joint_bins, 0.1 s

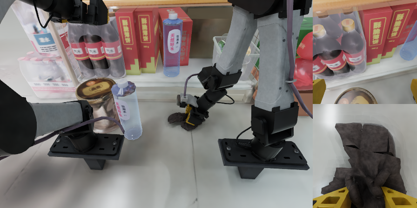R joints 22 114 30 8 -29 -66, 215 -76 -96, 1 54 -84, 100 2 2, 29. L joints 14 41 58 -50 23 14, 235 246 295, 85 -18 -50, -21 -98 0, 93. Camera -264 5 410, 74 8 -67, 8 -100 -4

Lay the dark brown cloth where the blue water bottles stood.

127 107 126 107 130 132 0 128 128 128 128 128 128 254
